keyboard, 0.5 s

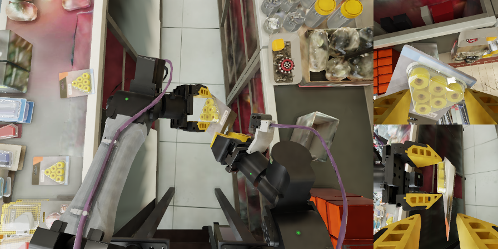R 70 506 35, -49 60 63, 80 60 5, 38. L 29 549 108, 81 58 4, 5 -13 99, 60. Camera 697, -4 99 13, 100 4 0

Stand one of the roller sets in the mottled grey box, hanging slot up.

R> d1 w1 x1 L> x11
